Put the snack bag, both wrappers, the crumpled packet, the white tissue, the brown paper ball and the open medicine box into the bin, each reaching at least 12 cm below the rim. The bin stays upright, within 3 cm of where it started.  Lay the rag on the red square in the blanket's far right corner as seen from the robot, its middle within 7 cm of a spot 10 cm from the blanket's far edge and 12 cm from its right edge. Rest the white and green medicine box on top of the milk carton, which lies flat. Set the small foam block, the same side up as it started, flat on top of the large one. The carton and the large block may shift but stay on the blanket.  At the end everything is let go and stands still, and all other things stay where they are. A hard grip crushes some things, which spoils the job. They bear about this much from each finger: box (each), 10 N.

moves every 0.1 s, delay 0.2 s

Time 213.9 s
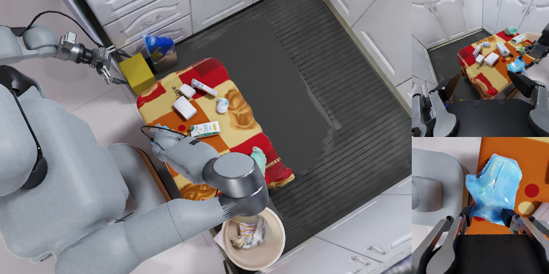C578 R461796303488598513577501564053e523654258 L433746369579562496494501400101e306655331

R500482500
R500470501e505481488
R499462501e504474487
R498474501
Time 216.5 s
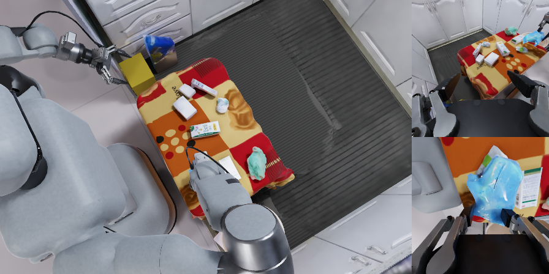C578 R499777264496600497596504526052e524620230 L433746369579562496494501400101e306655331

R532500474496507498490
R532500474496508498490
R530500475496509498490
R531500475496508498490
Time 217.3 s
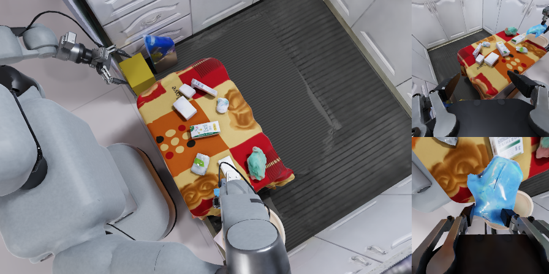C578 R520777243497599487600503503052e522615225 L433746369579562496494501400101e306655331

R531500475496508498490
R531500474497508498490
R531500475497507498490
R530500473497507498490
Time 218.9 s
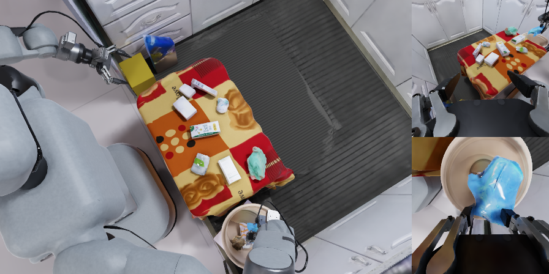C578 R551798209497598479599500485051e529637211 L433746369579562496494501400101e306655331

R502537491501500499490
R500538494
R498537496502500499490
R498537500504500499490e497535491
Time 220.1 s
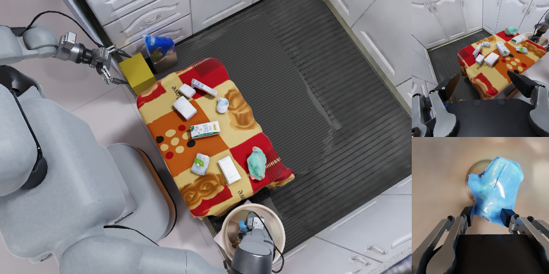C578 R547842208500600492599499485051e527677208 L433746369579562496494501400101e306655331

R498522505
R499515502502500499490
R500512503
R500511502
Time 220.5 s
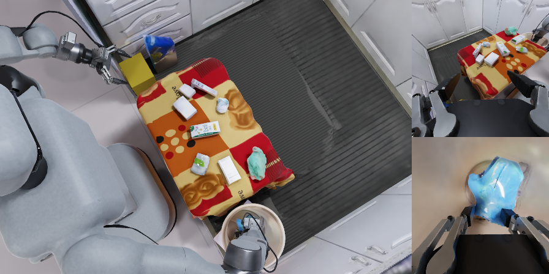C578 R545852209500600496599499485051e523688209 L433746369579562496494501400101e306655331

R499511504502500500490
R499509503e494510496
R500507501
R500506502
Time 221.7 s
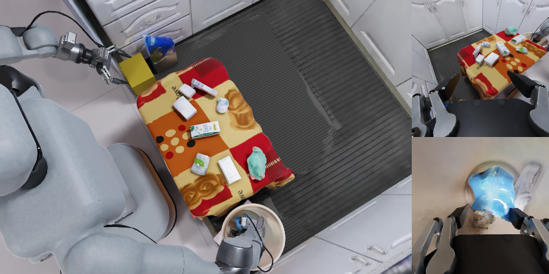C578 R544859210501600500599499485081e519696209 L433746369579562496494501400101e306655331

hold
hold
hold
hold
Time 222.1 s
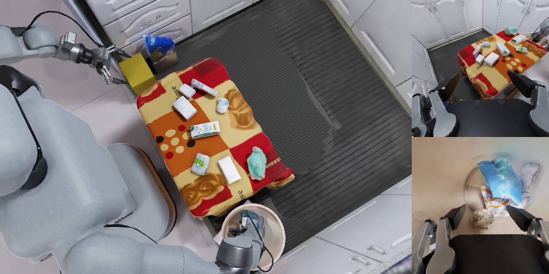C578 R544859210501600500599499485089e519695208 L433746369579562496494501400101e306655331

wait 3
R504476496497500501500
R508452493494500501500
R514437494493500501500
R509437495493499502500
R507438494493499502500e508446476
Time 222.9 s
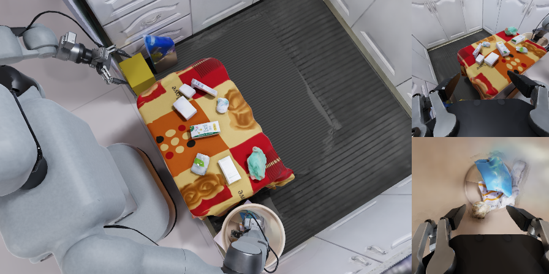C578 R547848208500600493599499485089e523684206 L433746369579562496494501400101e306655331

R508438493493500502500e503449473
R507438502496502501500
R507438508497501500500
R501439512500501500494
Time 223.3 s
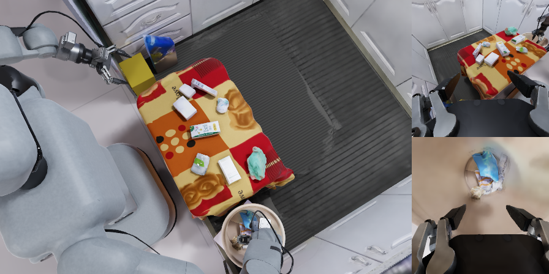C578 R550823204498598482599499485089e527663199 L433746369579562496494501400101e306655331

R497440518503502500494
R491444526504503500500
R487447533504503499500
R482464535504502499500e494469500
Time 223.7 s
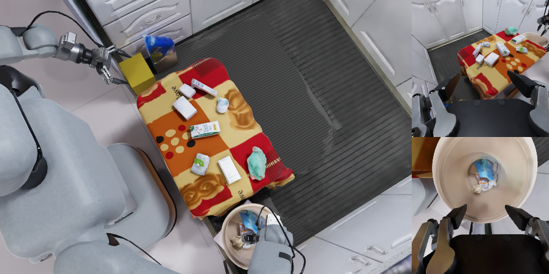C578 R551799209497598482598499482084e525644192 L433746369579562496494501400101e306655331

R480479533503501500500e499478511
R478487527501500500500
R478492528502501500500
R476496531503501500500e504493515
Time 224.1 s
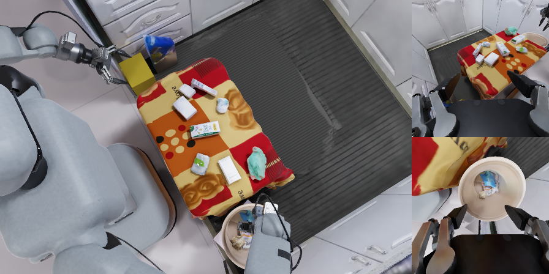C578 R545786221498599486598499478084e523633191 L433746369579562496494501400101e306655331

R476499531502501500500e506493522
R476499529501501500500
R475500529502501500500
R474500530502501500500e505496522
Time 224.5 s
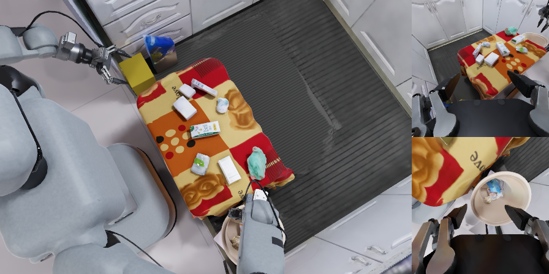C578 R536785233498599489597499475084e524631197 L433746369579562496494501400101e306655331

R474500530502501500500e505494529
R476500529502500500500
R476500528502501500500
R475500530502501500500e503497530
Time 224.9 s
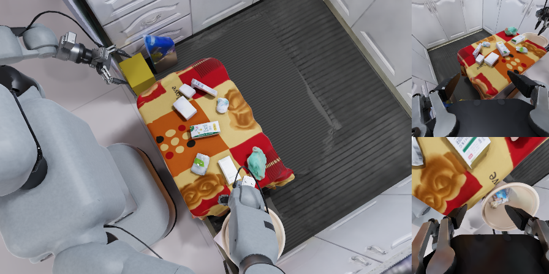C578 R527785245498600491596499473084e526630205 L433746369579562496494501400101e306655331

R475500531502501500500e503494536
R477500528501500499500
R477500527502501499500
R474500529
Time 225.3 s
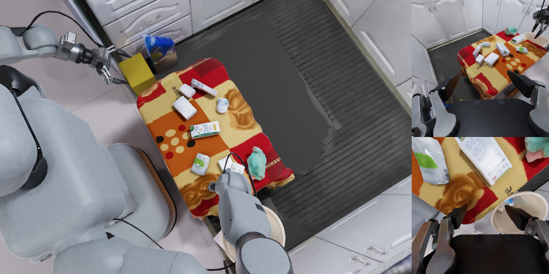C578 R518785257499600494596500470084e527630216 L433746369579562496494501400101e306655331

R474500529502501500500e500501529
R475499531503501500500e499501530
R477499528502501500500
R479500526
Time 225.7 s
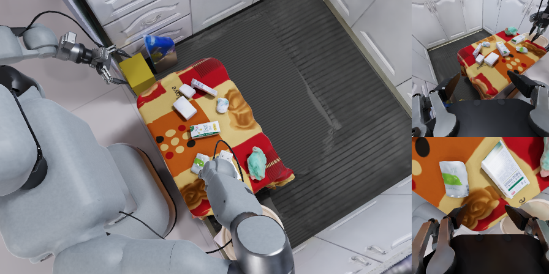C578 R508785269499600497595500468084e528631225 L433746369579562496494501400101e306655331

R485500518501500500500
R489500515501501499500
R490500513
R488500513501500500500
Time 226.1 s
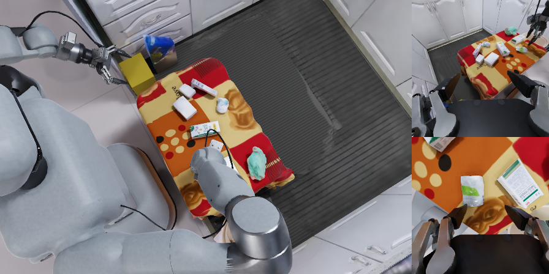C578 R501784278499600499594500467084e527633233 L433746369579562496494501400101e306655331

R492500510
R494500507
R495500506501501500500
R497500506e502506497
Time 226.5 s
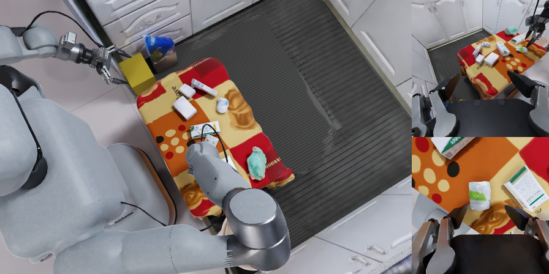C578 R498785283500600500594500466084e527634237 L433746369579562496494501400101e306655331

R496500505
R496500505
R497500505
R498500504
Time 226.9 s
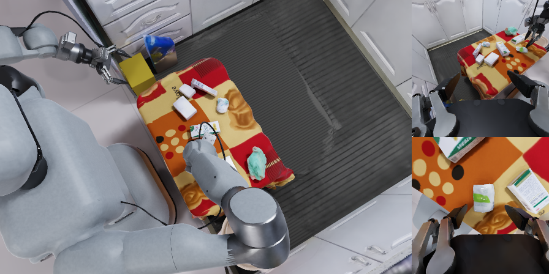C578 R496785285499600500594501465084e528636237 L433746369579562496494501400101e306655331

Re501503496
Re502503495
hold
hold
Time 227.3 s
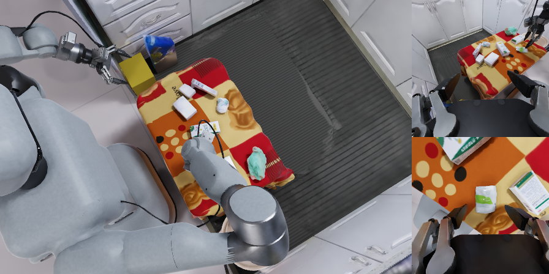C578 R495785286499600500594501465084e528637238 L433746369579562496494501400101e306655331

R502500499
R502500499
hold
hold
hold
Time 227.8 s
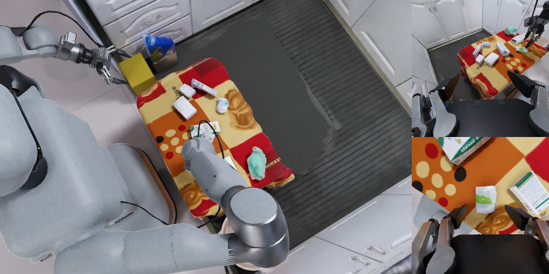C578 R495785286500600501594501465084e528638237 L433746369579562496494501400101e306655331

R501515499
R501530499501500500500
R499533498
R498523498e503526497
R499515501e503521494
R498508501500501500492
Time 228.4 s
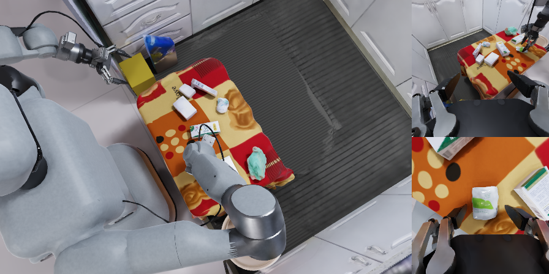C578 R496794286500600501594500465084e529645239 L433746369579562496494501400101e306655331

R499503501500501500492
R499500502501500500484
R499500502501500500484
R498500501500500501484
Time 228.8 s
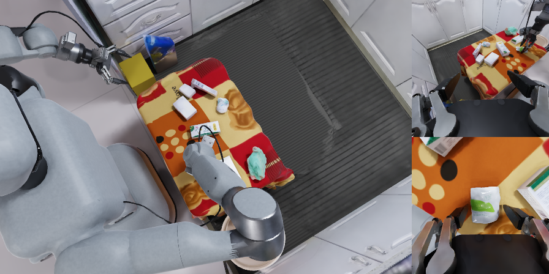C578 R496797285500600501594500465076e529649237 L433746369579562496494501400101e306655331

R498500500500500501484
R499500501500500500484
R500500501500500500484
R500500501500500500484
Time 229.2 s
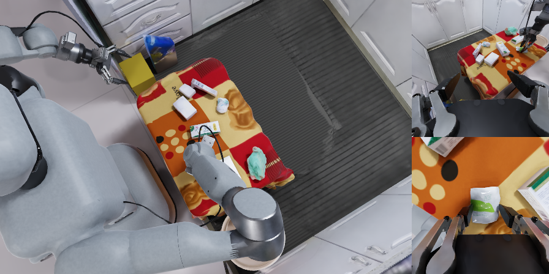C578 R495797286500600501594501465057e529649237 L433746369579562496494501400101e306655331

R499500500500500500492
R499500500500500500492
R500491500500500500492
R500482500
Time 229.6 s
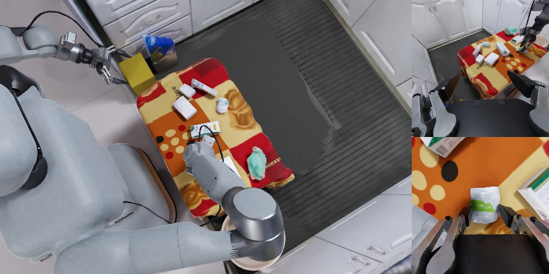C578 R495797286500600501594500465056e529649237 L433746369579562496494501400101e306655331

R501469501
R501462500
R500474501
R500490501
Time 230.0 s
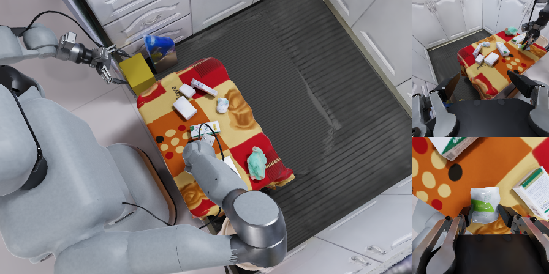C578 R495789286500600501593501464056e529644235 L433746369579562496494501400101e306655331

hold
hold
hold
R509500486499499500490
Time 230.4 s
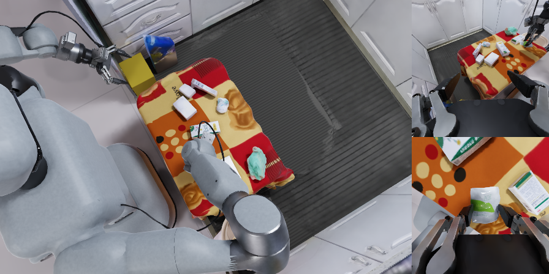C578 R495784286500600501594501465056e529639233 L433746369579562496494501400101e306655331

R517500474497498501490
R521500467496498501490
R522500469497497500490
R522500468497497500490
R521501467496498500490e497484491
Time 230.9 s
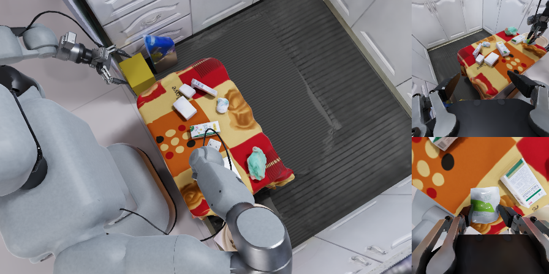C578 R501784276499600498595500468056e529637227 L433746369579562496494501400101e306655331

R521500468496498500490e496482496
R524500468497497500490
R523500467497497500490
R523501467496498500490e496485499
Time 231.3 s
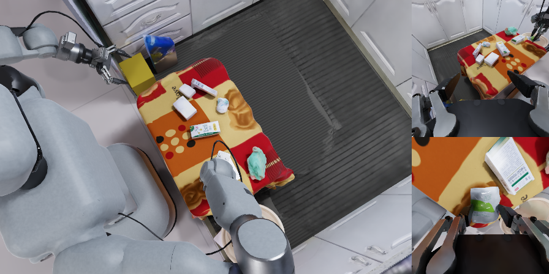C578 R509784264498600493596500473056e528631222 L433746369579562496494501400101e306655331

R522500468496498501490e495483506
R525499467496497500490
R525500467497497499490
R522500467497498500490e496489504
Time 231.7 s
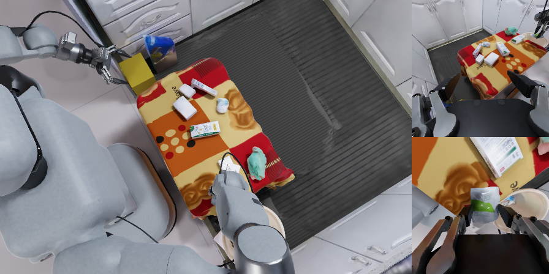C578 R517784251497599488597500477056e527626221 L433746369579562496494501400101e306655331

R522500467496498500490e496489511
R525499467496497499490
R524500467496497500490
R523500467496498501490e499497501
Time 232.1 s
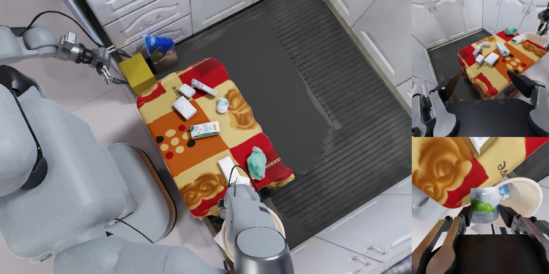C578 R525784238497599484598500481056e525623221 L433746369579562496494501400101e306655331

R523500468e499497498
R524500468499499499490
R523500467
R520509468
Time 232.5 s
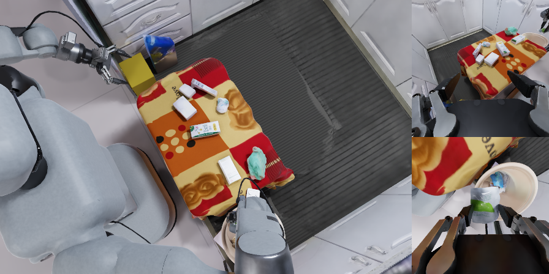C578 R533785226497598480599500484056e525622220 L433746369579562496494501400101e306655331

R518517471
R513521473e505522478
R508526478e506528478
R505532486
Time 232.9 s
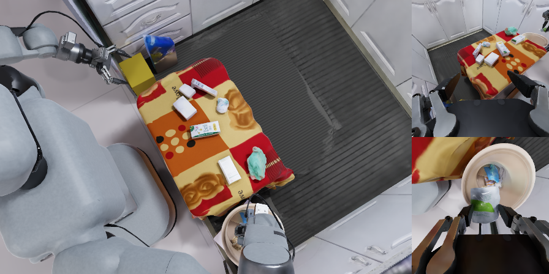C578 R540789214498598480599499485056e526626215 L433746369579562496494501400101e306655331

R503536489
R504536488
R504537488e504537492
R505537489e503537491
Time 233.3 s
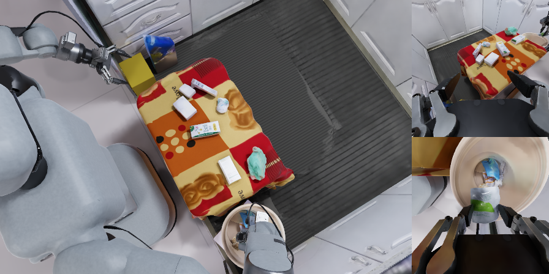C578 R542801208497598480599500484056e529638210 L433746369579562496494501400101e306655331

R508537493501500499490
R511536499503500499490
R512536500504500499490
R514535502504500499490
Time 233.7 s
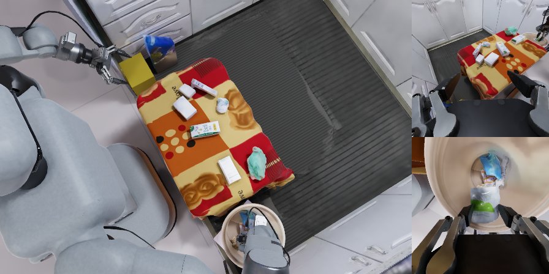C578 R544815205498598481599499484056e530652208 L433746369579562496494501400101e306655331

R515535504504500499490e496537496
R517535507505499499490e494538496
R516535507506500498490
R516534504505500498490
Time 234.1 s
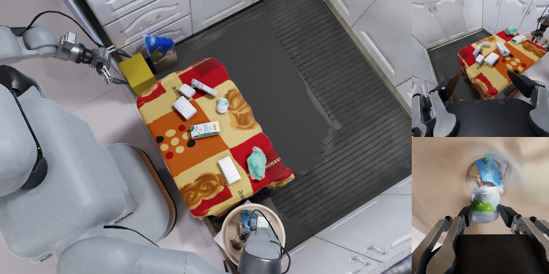C578 R549829207498599488599500485056e529666209 L433746369579562496494501400101e306655331

R514531505504500499490
R512521503
R510517503502500499490
R509516504503500499490e492522498
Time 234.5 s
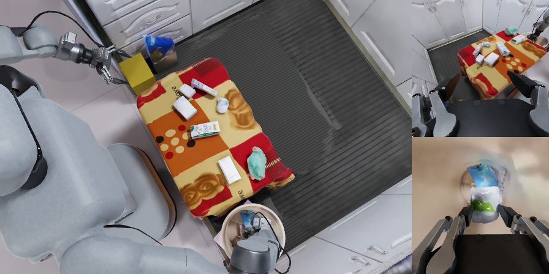C578 R554842209500600494599499485056e526679209 L433746369579562496494501400101e306655331

R508516502503500499490
R507513502
R506510502
R504508504502500500490
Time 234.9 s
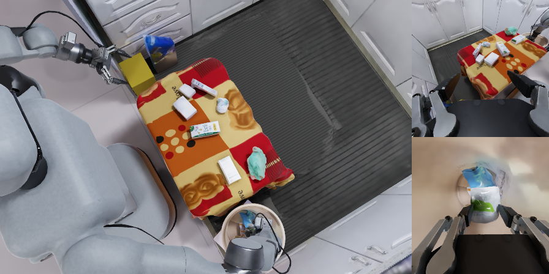C578 R557848210501600498599499484056e523687210 L433746369579562496494501400101e306655331

R504507503
R504507500
R503506503501499499490
R503506503
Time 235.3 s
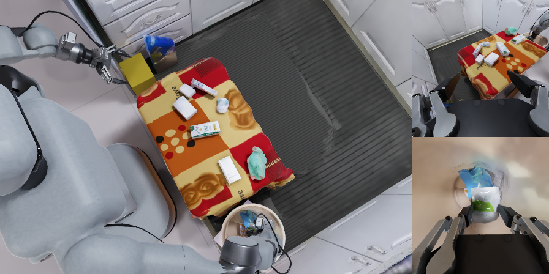C578 R558851211501600499599499484056e521692210 L433746369579562496494501400101e306655331

R502505501
R501503502501500500524
R501501502501500500524
R500501501500500500519
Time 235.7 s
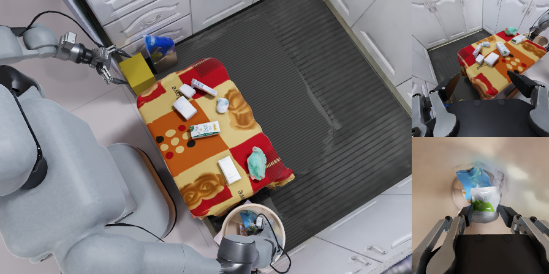C578 R559853211501600500599499485057e520695211 L433746369579562496494501400101e306655331

R500500500500500500506
hold
hold
hold
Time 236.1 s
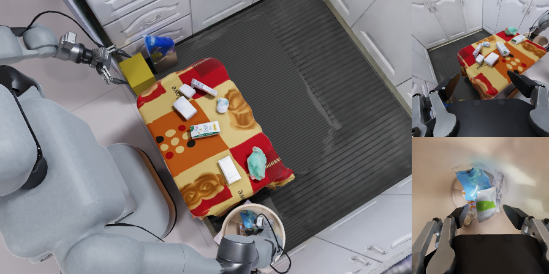C578 R559853211501600500599499485078e520694211 L433746369579562496494501400101e306655331

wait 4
R490478496496500501500
R481455491493500501500
R475441493492500502500
R469443494492500504500
R469443495493500504500e505443472
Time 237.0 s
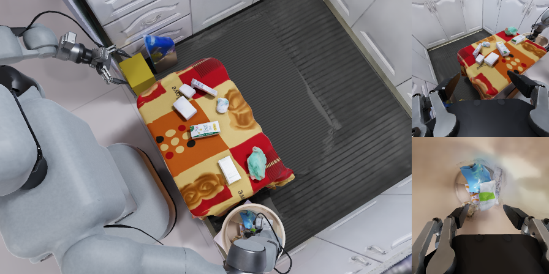C578 R556842208502600493599497485078e525681208 L433746369579562496494501400101e306655331

R473442493492500502500e500447468
R477442503496501501500
R482440513
R490440516502501500500
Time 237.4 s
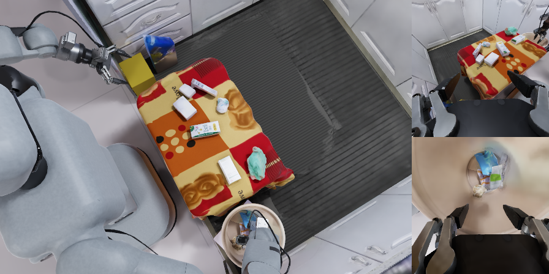C578 R546819204499598481599498484078e528657198 L433746369579562496494501400101e306655331

R493440520503502500500
R495441525504501500500
R496442526505501499500e485452492
R495447534505501499500e488456503
